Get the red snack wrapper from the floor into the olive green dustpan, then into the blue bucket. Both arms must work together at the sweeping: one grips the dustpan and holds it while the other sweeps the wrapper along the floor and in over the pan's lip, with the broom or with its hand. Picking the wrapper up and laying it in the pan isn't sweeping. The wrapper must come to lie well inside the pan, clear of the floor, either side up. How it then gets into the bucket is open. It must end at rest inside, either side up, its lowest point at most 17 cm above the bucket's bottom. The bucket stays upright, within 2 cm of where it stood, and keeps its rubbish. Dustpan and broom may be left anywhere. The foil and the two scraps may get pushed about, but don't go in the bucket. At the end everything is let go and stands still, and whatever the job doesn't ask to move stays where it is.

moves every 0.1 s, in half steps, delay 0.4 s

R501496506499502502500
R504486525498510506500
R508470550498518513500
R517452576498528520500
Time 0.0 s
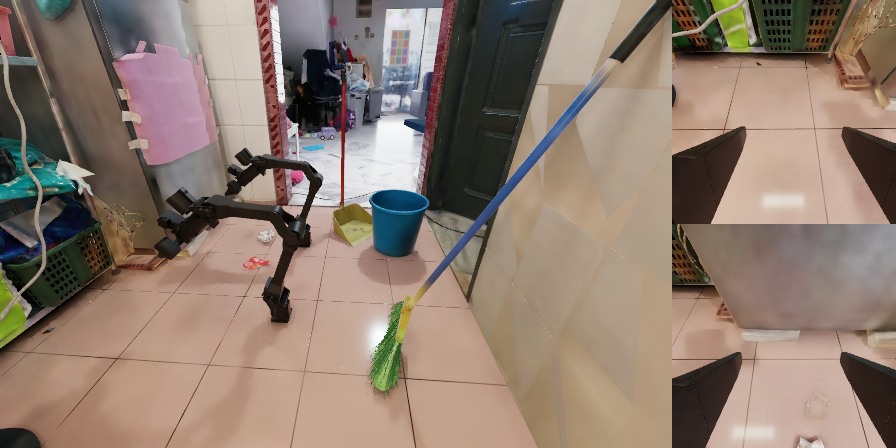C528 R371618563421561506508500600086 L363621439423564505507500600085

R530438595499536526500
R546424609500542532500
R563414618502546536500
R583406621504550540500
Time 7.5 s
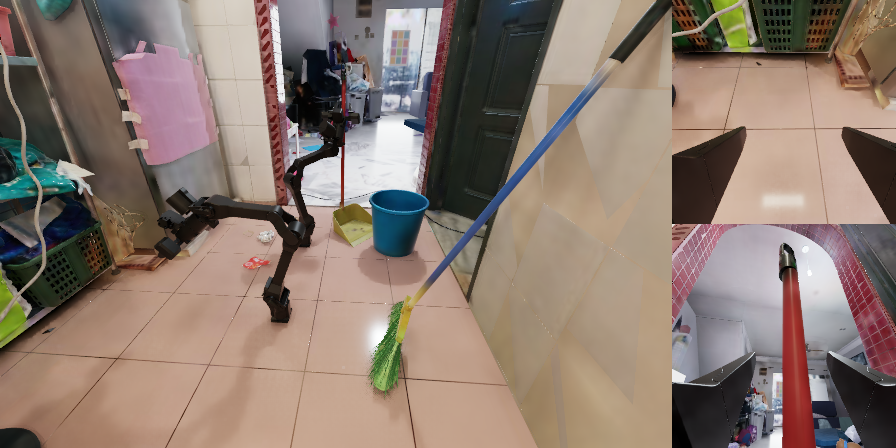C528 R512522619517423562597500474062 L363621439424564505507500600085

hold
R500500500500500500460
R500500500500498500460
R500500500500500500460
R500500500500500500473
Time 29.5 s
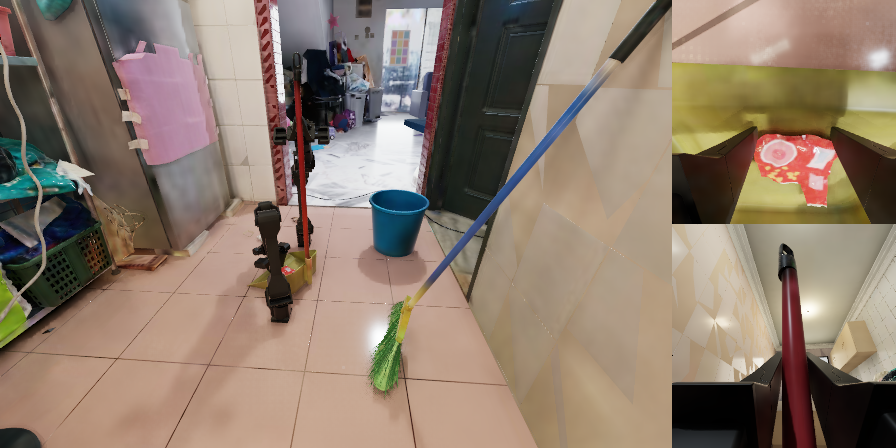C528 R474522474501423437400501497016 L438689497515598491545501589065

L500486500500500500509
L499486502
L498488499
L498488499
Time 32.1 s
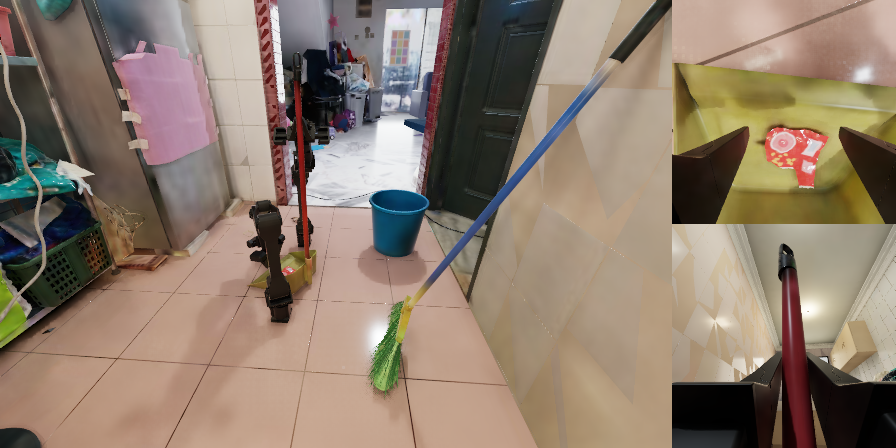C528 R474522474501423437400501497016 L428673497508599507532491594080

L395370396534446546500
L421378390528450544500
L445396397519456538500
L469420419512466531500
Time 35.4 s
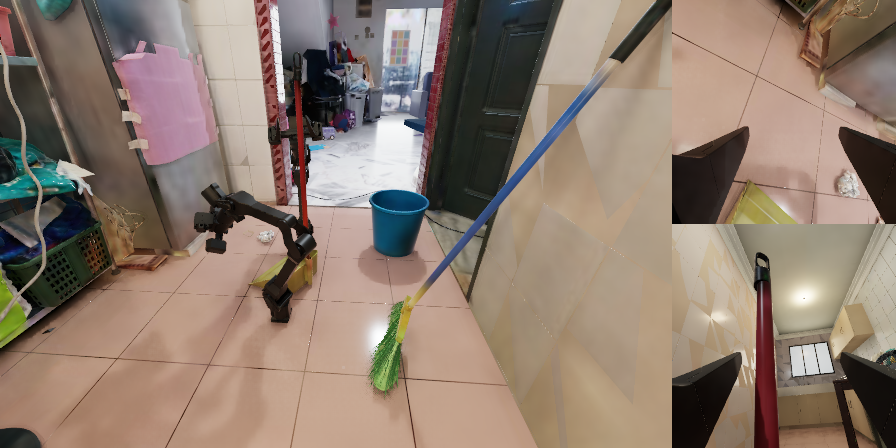C528 R465523483498432426401513491086 L386626465437572530484451586080

R494510515505498493500
R500504503
hold
hold
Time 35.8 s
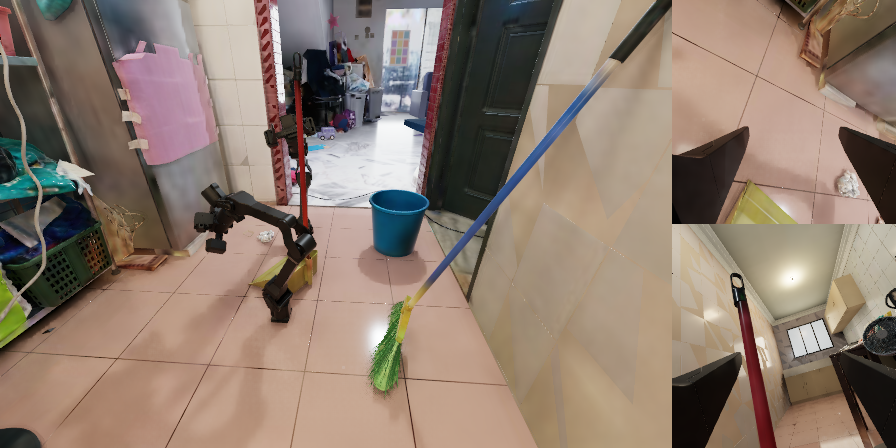C528 R458527496494441419405528487086 L386626465437572529484451586080

hold
hold
hold
hold
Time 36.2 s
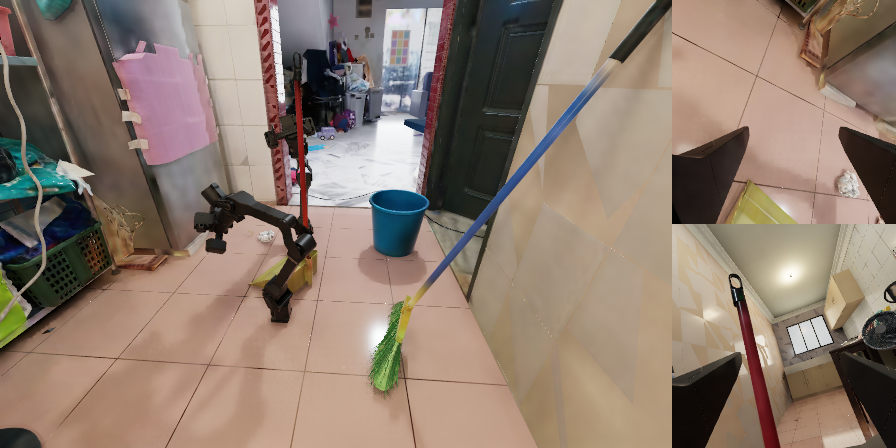C528 R459528496494442419405529487086 L386626465437572529484451586080

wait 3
R494520481510498497500
R480572434533498489500
R460642388556500476500
R440698374573502463500
R427720392577506454500
R434698431566508456500
R456628469542508469500
R484556488518502486500
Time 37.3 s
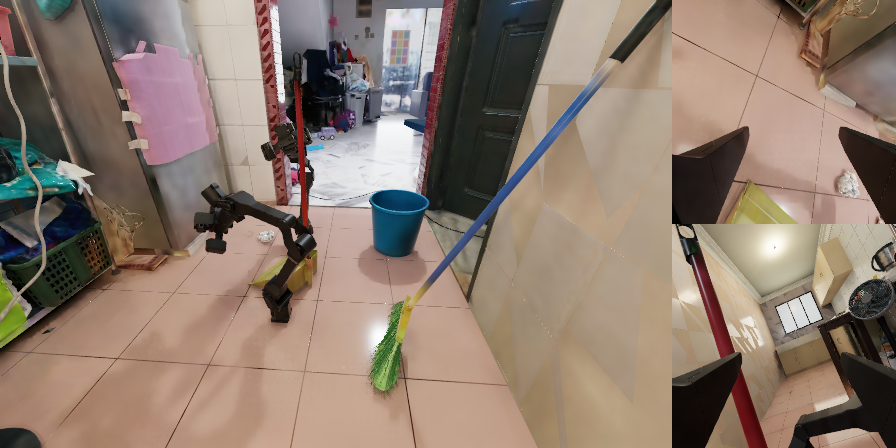C528 R451551479487472405410544500086 L386626465437572529484451586080

R498510499
hold
hold
hold
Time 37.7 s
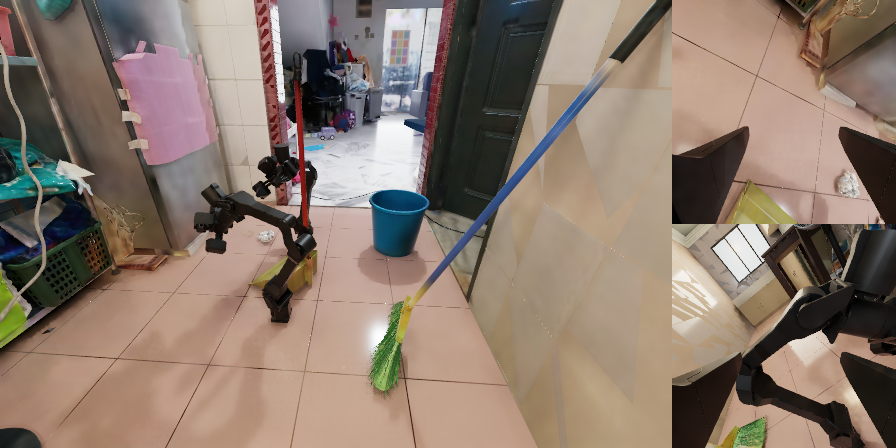C528 R441580469480509402423560521086 L386626465437572529484451586080

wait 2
R496526488508502499500
R489600463535502493500
R483696444568502484500
R484778457597502478500
R494820498616502475500
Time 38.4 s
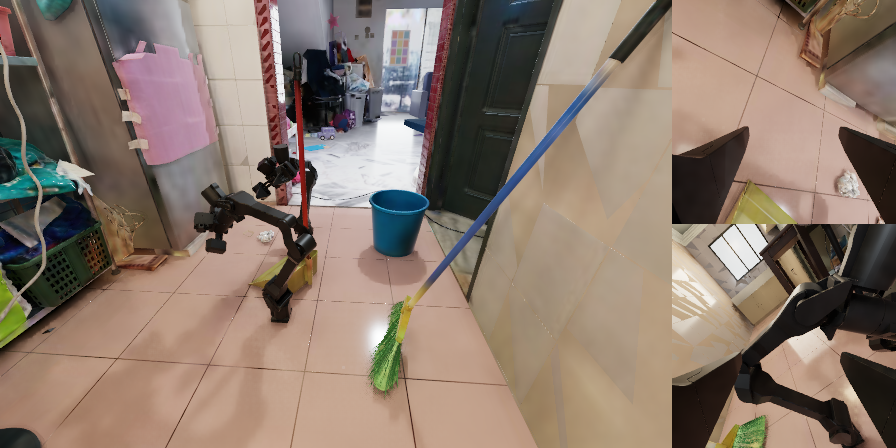C528 R442581468481510402423560521086 L386626465437572529484451586080

R509816553623502475500
R520778600619500477500
R527714625606498479500
R526646619583500483500
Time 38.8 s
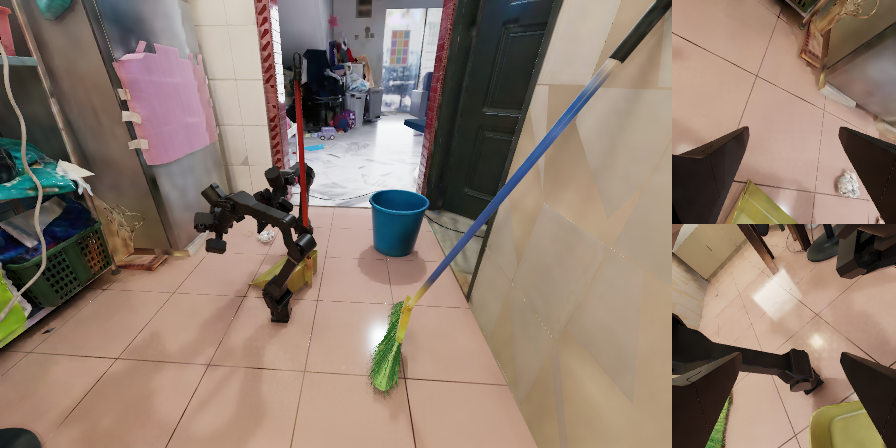C528 R440631461485566426431546556086 L386626465437572529484451586080

R515580582553500488500
R506530533522500496500
R501506506
hold
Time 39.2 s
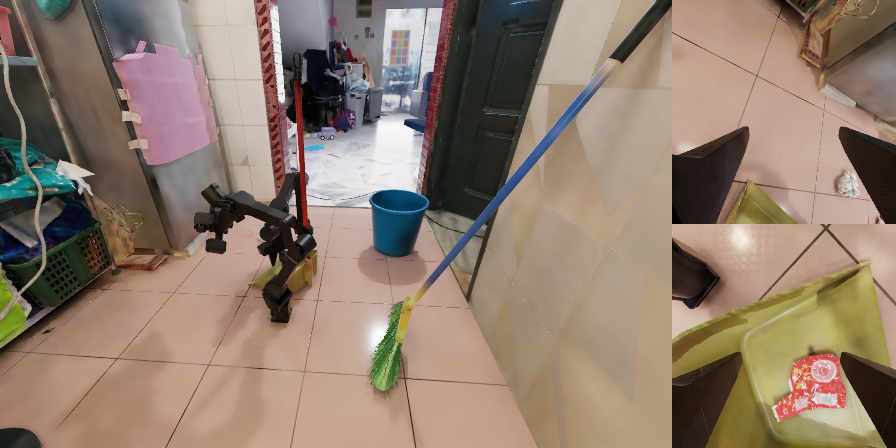C528 R444673480497599484435510575086 L386626465437572529484451586080

hold
hold
hold
R500506500
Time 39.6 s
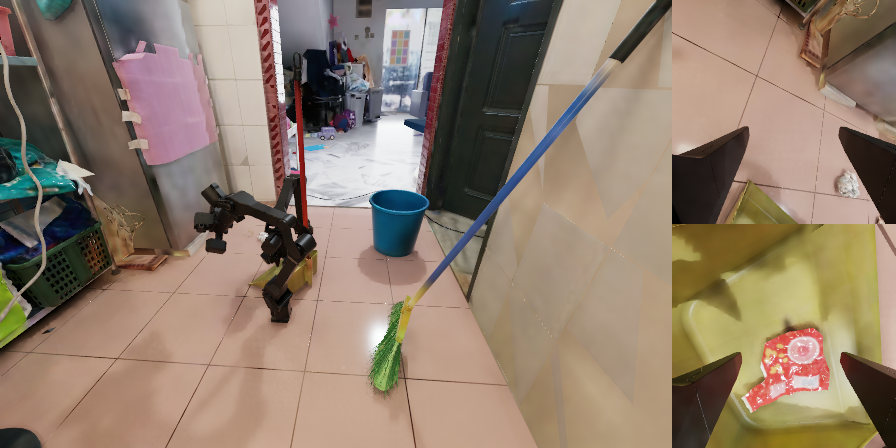C528 R445680487500600501434499575086 L386626465437572529484451586080

R500514500
R500518503
R500516503
R503516502
R503514502
R502512501
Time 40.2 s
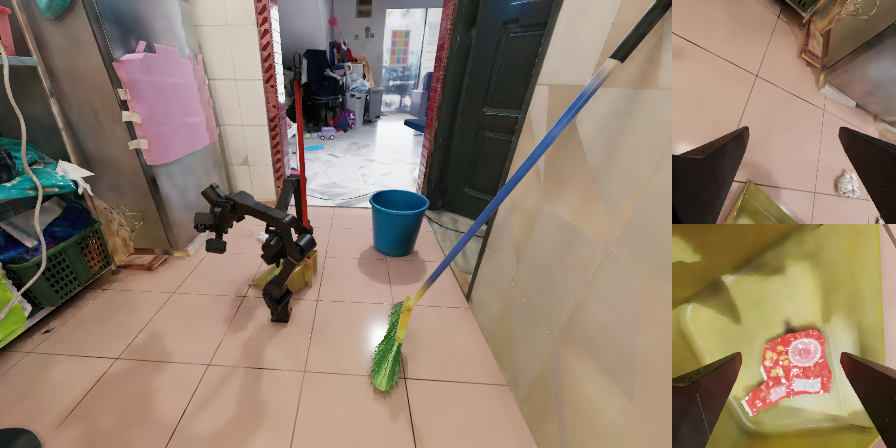C528 R445682487500600500434499576086 L386626465437572529484451586080

R502510501
R502510501
R502510501
R500510503
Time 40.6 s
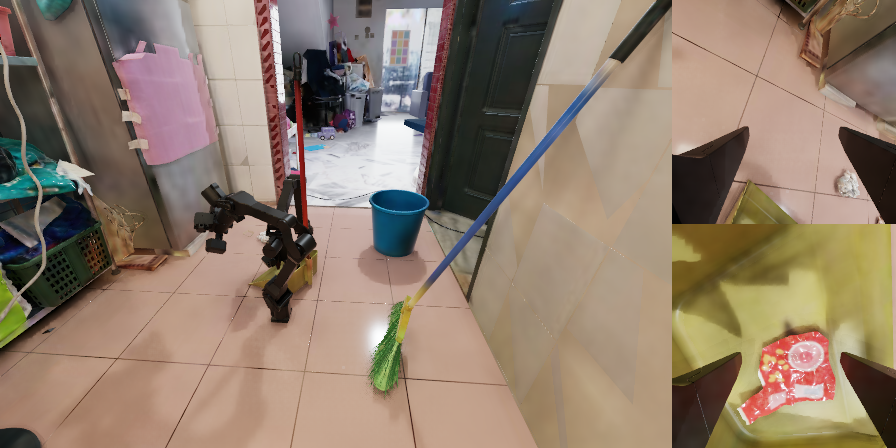C528 R445685487500600500434499576086 L386626465437572530484451586080

R500510503
R500510503
R502510501
R502510501
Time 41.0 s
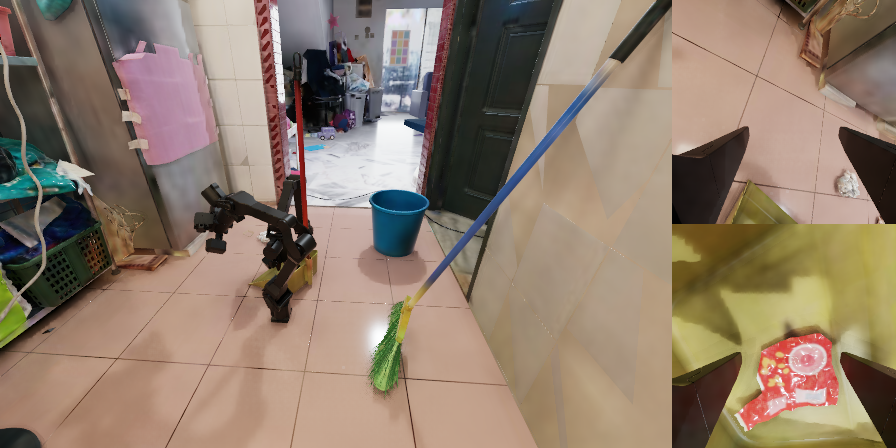C528 R446687487500600500435499576086 L386626465437572530484451586080

R502510501
R503510502
R502508504
R500504503
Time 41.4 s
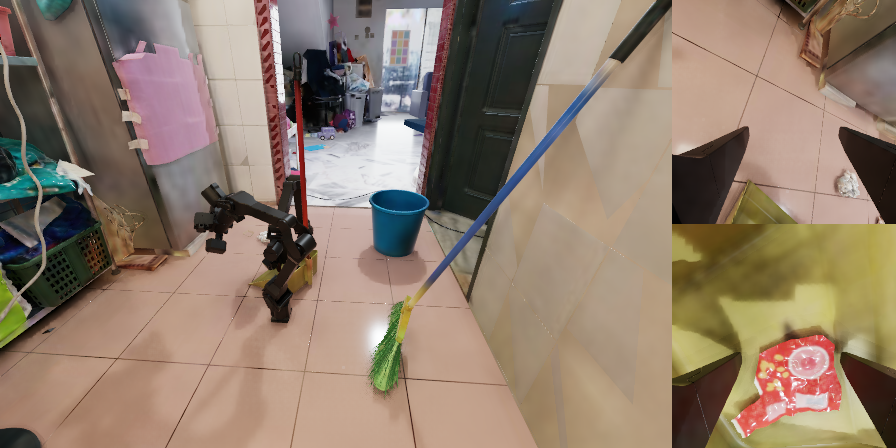C528 R446689488500600500435499576086 L386626465437572530484451586080

hold
hold
hold
R500500500500500500495
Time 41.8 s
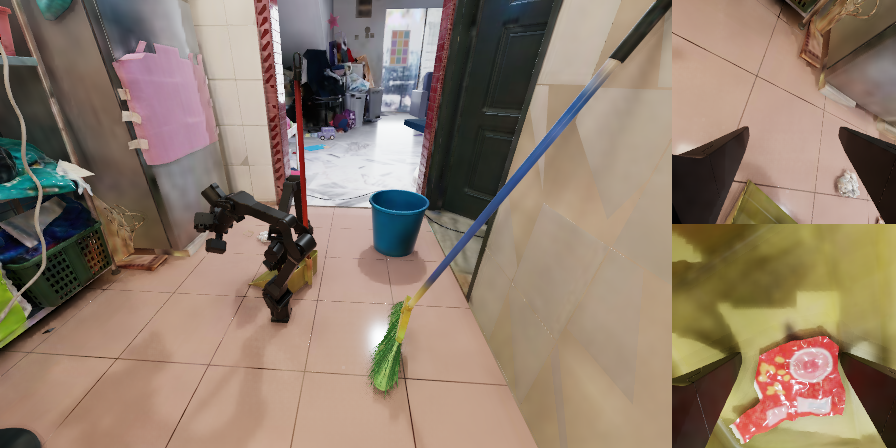C528 R446690488499600500434499575086 L386626465437572529484451586080

R499500502500500500495
R500500500500498500492
R502500501500500500492
R500500500500500500495
R500502503500500500492
R500500500500500500495
